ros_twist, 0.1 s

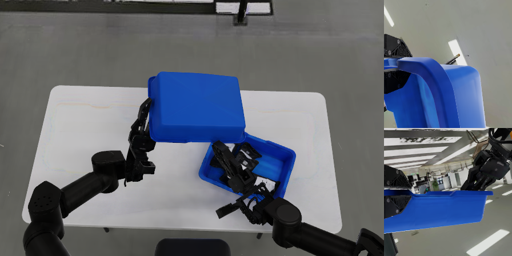R 467 -80 278, 81 57 14, 1 -25 97, 10. L 580 132 351, 71 -27 65, 9 -88 -47, 14. Camera 44 -16 1341, 41 2 -91, 3 -100 0

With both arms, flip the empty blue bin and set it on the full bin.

right_twist: {linear: {x: 0.001, y: -0.001, z: 0.005}, angular: {x: -0.06, y: 0.00, z: 0.01}}
right_gripper: {position: 0.000}
left_twist: {linear: {x: 0.000, y: 0.000, z: 0.000}, angular: {x: 0.00, y: 0.00, z: 0.00}}
left_gripper: {position: 0.000}
